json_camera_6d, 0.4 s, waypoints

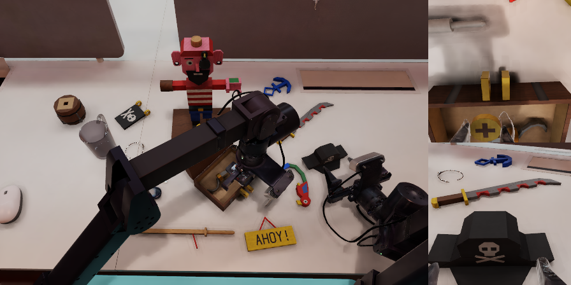R 325 62 729, -33 -61 72, 94 -30 18, 73. L 76 81 677, 0 54 84, -69 60 -39, 23. Camera 690, -1 -54 -84
{"right": {"position": [0.325, 0.062, 0.729], "rotation": [-0.106, -0.735, -0.670, 0.939, -0.295, 0.176], "gripper": 0.073}, "left": {"position": [0.076, 0.081, 0.677], "rotation": [0.720, 0.583, -0.377, -0.694, 0.604, -0.392], "gripper": 0.023}}

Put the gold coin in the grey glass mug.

{"right": {"position": [0.325, 0.062, 0.729], "rotation": [-0.107, -0.734, -0.670, 0.939, -0.297, 0.175], "gripper": 0.074}, "left": {"position": [0.072, 0.080, 0.671], "rotation": [0.723, 0.578, -0.379, -0.691, 0.609, -0.389], "gripper": 0.000}}
